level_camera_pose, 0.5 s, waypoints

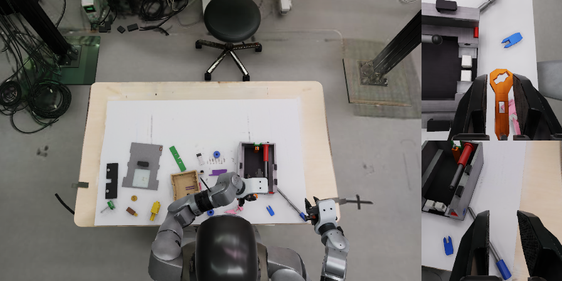R 327 947 107, -14 58 81, 98 -2 18, 23. L 162 1013 130, 57 81 -12, -2 -13 -99, 21. Camera 1115, 1 95 31, 100 -1 0
R582737277486558581598498518023 L540753283557581488498487401021

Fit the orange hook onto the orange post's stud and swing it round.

R582737277486558581598498518024 L540741283557581487498486401000
